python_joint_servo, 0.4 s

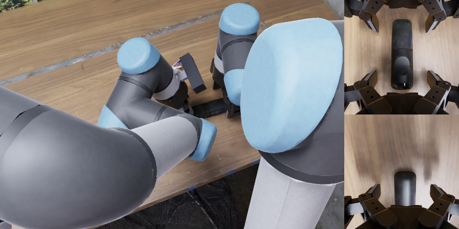R joints -201 -77 128 -141 -90 75, 464 -285 30, 0 0 -100, -100 10 0, 85. L joints -229 -56 107 -158 -108 44, 472 -197 24, -5 -42 -91, -100 10 1, 85. Camera 2 58 879, 48 -21 -85, -40 -92 0
right.servo_j([-3.507, -1.336, 2.230, -2.467, -1.570, 1.302])
right.gripper.move(0.085)
left.servo_j([-3.988, -0.985, 1.872, -2.760, -1.884, 0.773])
left.gripper.move(0.085)

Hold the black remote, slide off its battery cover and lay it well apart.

right.gripper.move(0.026)
left.servo_j([-3.988, -0.985, 1.872, -2.759, -1.884, 0.773])
left.gripper.move(0.025)
